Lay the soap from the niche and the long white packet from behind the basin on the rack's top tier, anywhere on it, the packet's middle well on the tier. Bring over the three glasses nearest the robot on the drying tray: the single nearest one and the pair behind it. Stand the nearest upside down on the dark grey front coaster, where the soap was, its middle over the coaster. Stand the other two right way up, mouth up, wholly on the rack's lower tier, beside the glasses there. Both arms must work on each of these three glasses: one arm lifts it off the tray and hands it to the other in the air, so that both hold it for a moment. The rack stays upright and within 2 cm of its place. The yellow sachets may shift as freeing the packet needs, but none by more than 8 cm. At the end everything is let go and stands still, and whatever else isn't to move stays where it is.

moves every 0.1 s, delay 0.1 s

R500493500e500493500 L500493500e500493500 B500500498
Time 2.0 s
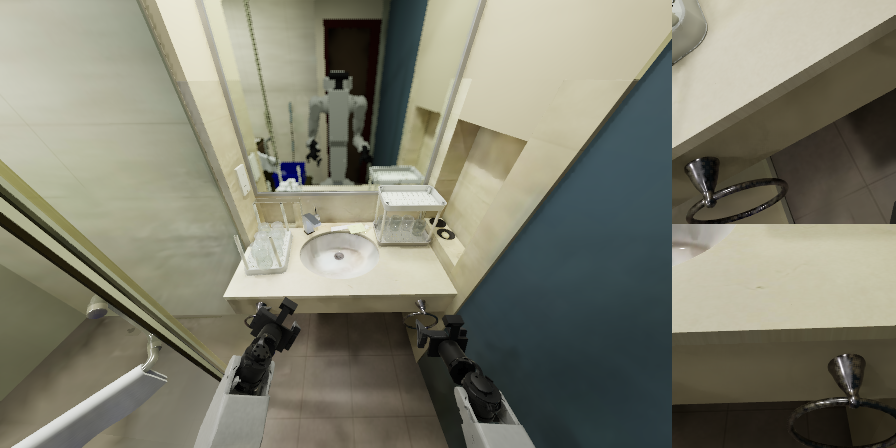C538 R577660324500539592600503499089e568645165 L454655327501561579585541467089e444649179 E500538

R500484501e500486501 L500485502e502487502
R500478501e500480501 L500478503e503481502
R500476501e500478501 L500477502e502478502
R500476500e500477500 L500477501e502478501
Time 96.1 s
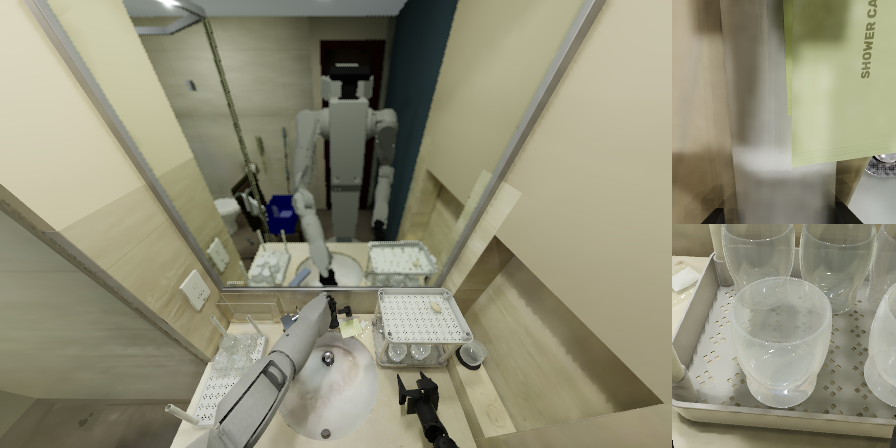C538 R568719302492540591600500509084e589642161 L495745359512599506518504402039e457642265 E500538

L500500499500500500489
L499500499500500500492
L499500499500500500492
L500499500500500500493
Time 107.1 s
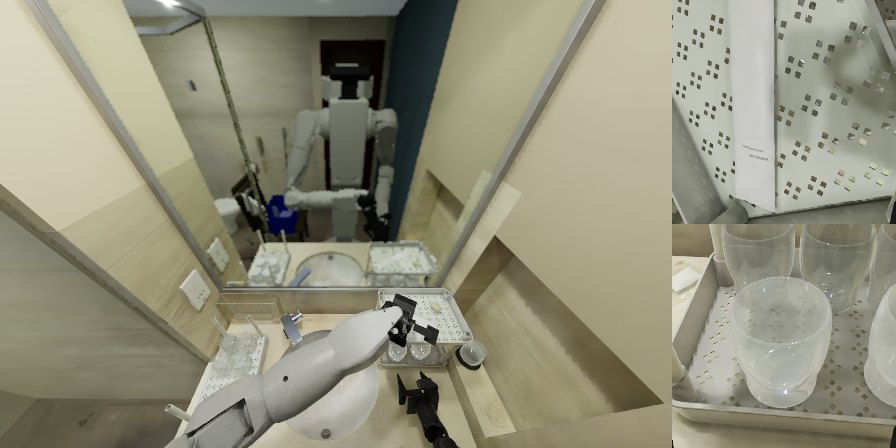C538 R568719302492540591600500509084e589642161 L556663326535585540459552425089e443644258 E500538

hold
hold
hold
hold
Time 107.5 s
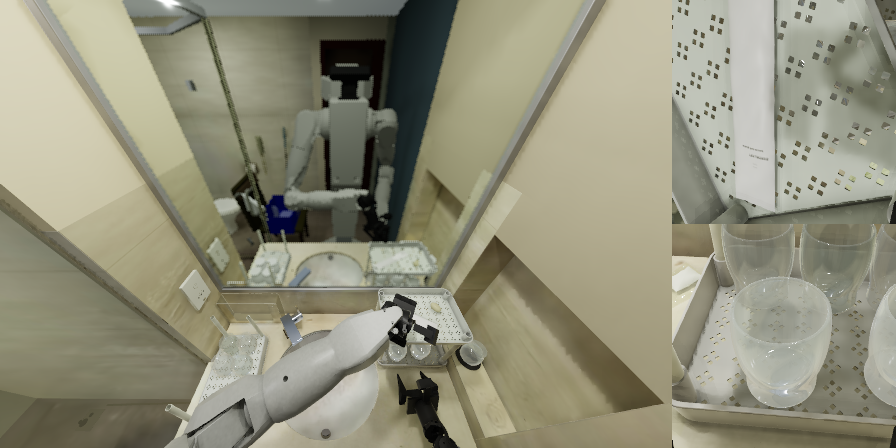C538 R568719302492540591600500509084e589642161 L556663326535585540459552425089e443644258 E500538

hold
hold
hold
hold
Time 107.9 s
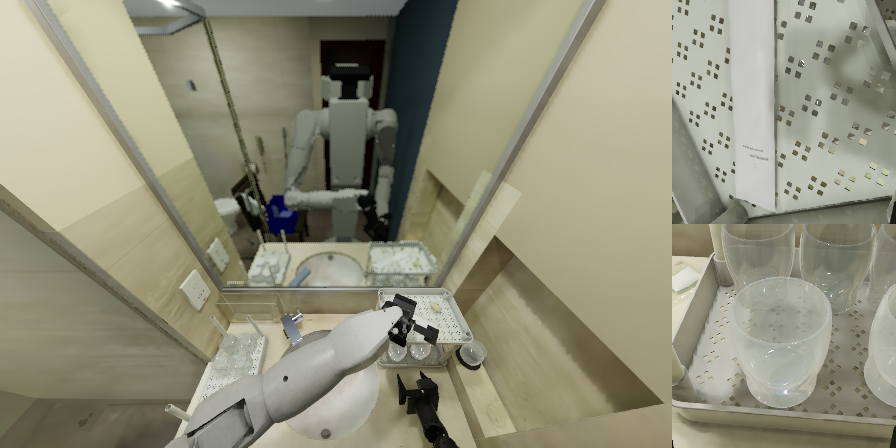C538 R568719302492540591600500509084e589642161 L556663326535585540459552425089e443644258 E500538

done
